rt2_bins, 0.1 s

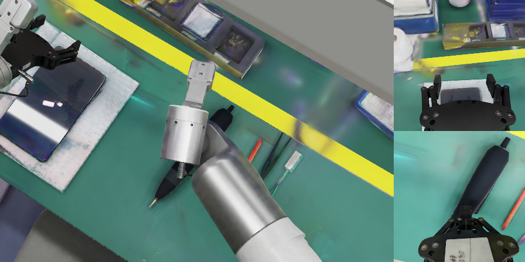R 423 -56 71, 17 6 -98, 30 -95 -1, 0. L 459 217 204, 79 -13 -60, -16 -99 1, 70. Camera 224 -173 1207, 19 10 -98, 46 -89 0

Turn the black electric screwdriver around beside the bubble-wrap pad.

0 128 127 128 128 128 122 109 128 128 128 128 128 128 0
